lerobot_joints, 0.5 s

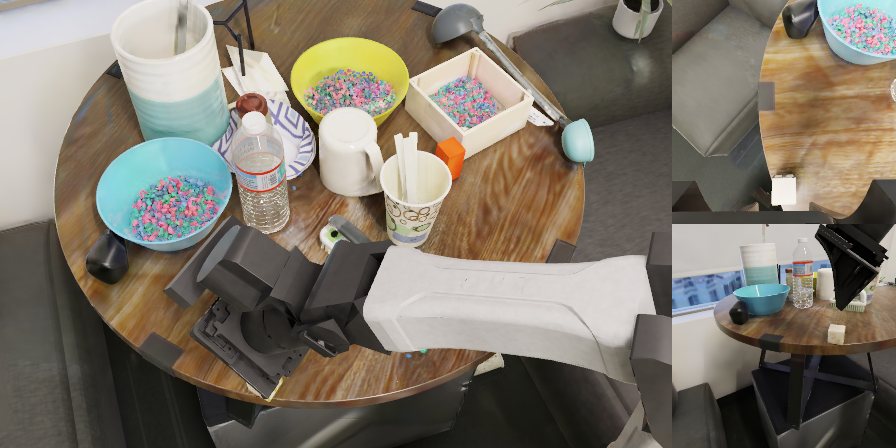R joints 40 97 70 -30 5 8, 308 247 88, 48 29 -83, 51 -86 0, 47. Camera -1 324 792, 50 -27 -82, -47 -88 0
{"j1.pos": 40.1, "j2.pos": 96.8, "j3.pos": 69.7, "j4.pos": -29.6, "j5.pos": 5.2, "j6.pos": 8.0, "grip.pos": 63}

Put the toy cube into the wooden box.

{"j1.pos": 40.1, "j2.pos": 98.2, "j3.pos": 68.1, "j4.pos": -29.4, "j5.pos": 4.9, "j6.pos": 8.1, "grip.pos": 64}
